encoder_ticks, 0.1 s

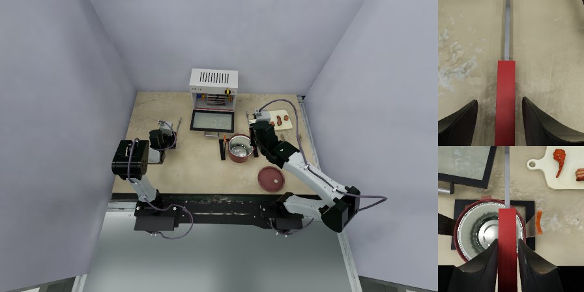R joints 39 66 56 -26 26 17, 302 -150 233, 84 12 -52, 14 -99 0, 18. L joints 1 102 28 45 10 6, 395 283 25, 86 -17 -48, -19 -98 -1, 47. Camera -156 20 979, 47 -1 -88, 1 -100 2
2496,2795,2689,1754,2349,2237,18,2055,3209,2366,2563,2165,2118,47

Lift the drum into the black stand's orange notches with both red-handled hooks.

2496,2795,2689,1754,2349,2237,0,2048,3237,2369,2596,2167,2114,47
